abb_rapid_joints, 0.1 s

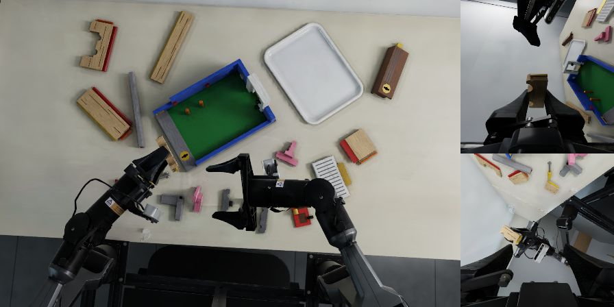R joints 28 77 -57 75 61 60, 184 7 317, -2 94 -35, -90 -17 -40, 100. L joints -20 50 -28 57 -23 30, 252 125 325, 76 -65 -5, -10 -4 -99, 30. Camera 127 -26 1315, 14 1 -99, 7 -100 0
T_ROB_R: MoveAbsJ [27.7,76.7,-57.0,75.4,61.3,59.5], vmax, fine, tool0;
T_ROB_R: g_MoveTo 99.8;
T_ROB_L: MoveAbsJ [-20.1,50.2,-27.6,57.1,-23.4,29.7], vmax, fine, tool0;
T_ROB_L: g_MoveTo 30.3;

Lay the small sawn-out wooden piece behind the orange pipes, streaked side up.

T_ROB_R: MoveAbsJ [27.7,77.3,-57.3,76.3,62.0,59.3], vmax, fine, tool0;
T_ROB_L: MoveAbsJ [-28.0,46.6,-24.3,57.7,-29.0,51.7], vmax, fine, tool0;
T_ROB_L: g_MoveTo 0.0;
